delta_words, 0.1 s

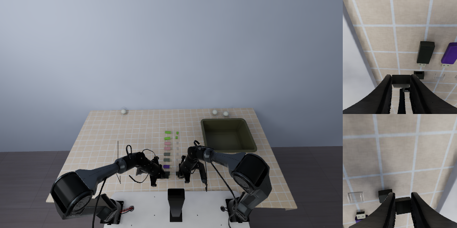R 47 829 227, -29 93 -20, 7 -19 -98, 19. L -55 797 216, 47 88 -8, 2 8 100, 18. Camera 866, -1 78 62, 100 1 0

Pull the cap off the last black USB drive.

R left 5 down 5 near 14 tipaway 2 cw 1 tipright 1 close 19 L right 1 down 16 near 5 tipaway 3 tipright 9 close 18
